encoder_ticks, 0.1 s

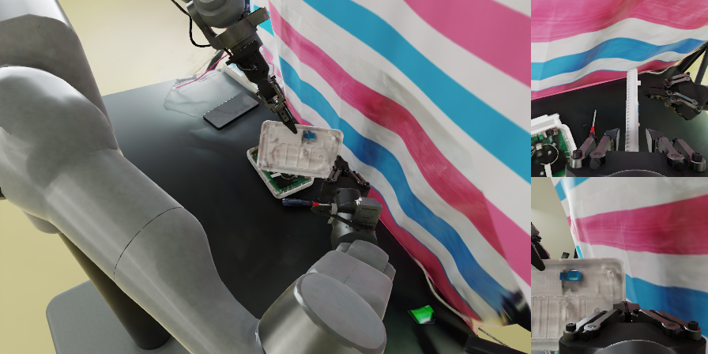R joints 10 19 -89 91 81 32 -31, 496 -161 196, 50 84 -20, 84 -53 -13, 3. L joints -22 -49 68 -112 -131 24 -33, 432 -77 250, 26 -63 -73, -46 -75 48, 36. Camera 53 -607 867, 32 55 -77, 86 -51 0
2160,2265,1038,3085,2966,2414,1696,3,1799,1489,2826,776,553,2322,1678,36

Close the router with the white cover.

2129,2259,1079,3085,2955,2403,1694,0,1802,1487,2827,777,556,2321,1679,0
